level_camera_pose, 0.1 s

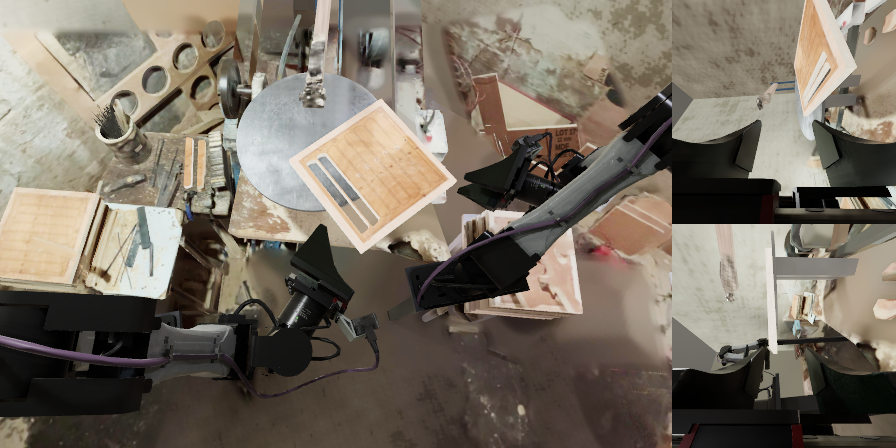R 268 713 307, -89 10 45, 10 99 -2, 64. L -22 604 152, 52 13 85, -7 99 -11, 80. Camera 702, 0 96 29, 100 0 0
R567678327411510545510599498064 L495651288552513585493599489080

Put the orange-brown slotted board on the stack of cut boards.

R567674327413508548507600496064 L497648283552507585495600495080
